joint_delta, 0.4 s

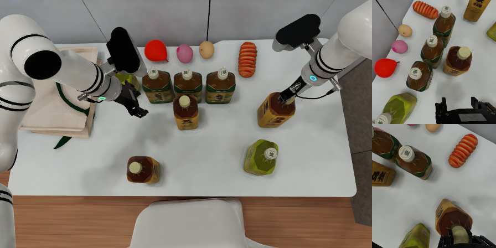R joints 63 68 56 68 85 -93 -178, 391 -264 221, 0 0 -100, 48 -88 0, 29. L joints -55 -83 95 86 -73 -105 17, 374 141 246, 10 -24 -97, -92 -40 0, 53. Camera 155 -6 848, 25 4 -97, -1 -100 -4

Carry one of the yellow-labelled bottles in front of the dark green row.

R623631488477467483624471 L580543462656379433632501
